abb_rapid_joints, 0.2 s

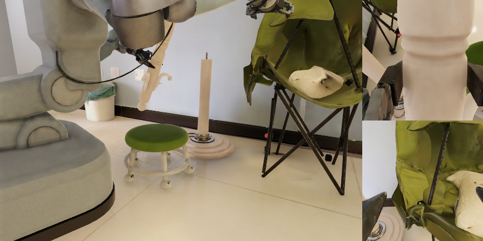R joints -90 19 77 101 68 -34 -30, 544 -446 672, 88 37 -28, 39 -92 0, 101. L joints 52 -60 -37 -109 1 23 85, 452 113 473, 30 -84 -45, -95 -23 -21, 60. Camera -324 -976 591, 62 72 -29, 76 -65 1
T_ROB_R: MoveAbsJ [-90.2,19.4,76.9,101.4,68.3,-33.9,-29.8], vmax, fine, tool0;
T_ROB_R: g_MoveTo 101.4;
T_ROB_L: MoveAbsJ [52.4,-60.5,-37.3,-108.6,0.8,22.8,84.8], vmax, fine, tool0;
T_ROB_L: g_MoveTo 59.8;

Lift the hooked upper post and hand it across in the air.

T_ROB_L: MoveAbsJ [48.1,-59.6,-32.4,-111.3,-8.4,23.8,87.1], vmax, fine, tool0;
T_ROB_L: g_MoveTo 18.6;
